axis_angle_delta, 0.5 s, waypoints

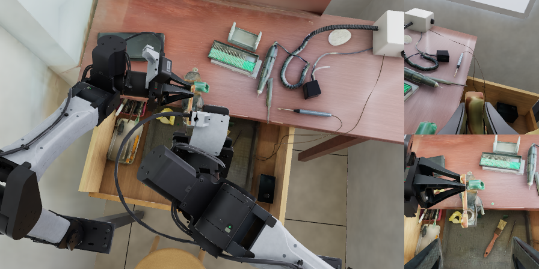R 266 3 302, 72 13 -68, 6 -99 -13, 55. L 381 49 202, 9 -97 -21, -96 -14 23, 17. Camera 146 -20 871, 20 3 -98, 15 -99 0

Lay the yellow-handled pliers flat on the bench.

right position: -0.4 -9.3 -1.6; rotation: -0.49 0.87 -0.10 8.0; gripper: 5.6
left position: 0.2 2.7 1.2; rotation: -0.02 0.54 0.84 12.9; gripper: 0.0
